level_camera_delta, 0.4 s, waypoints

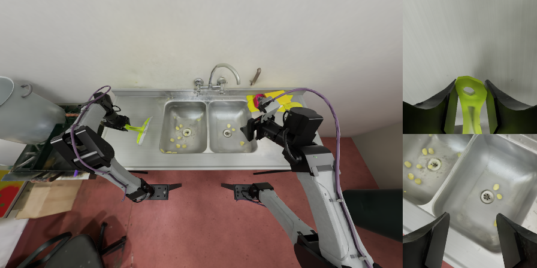R 208 458 227, -44 51 74, 86 1 50, 63. L -483 663 314, -29 96 5, 19 1 98, 35. Camera 883, 0 93 38, 100 0 0

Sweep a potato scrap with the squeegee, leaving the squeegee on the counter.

R500500500500500500499 L499518500499500503465
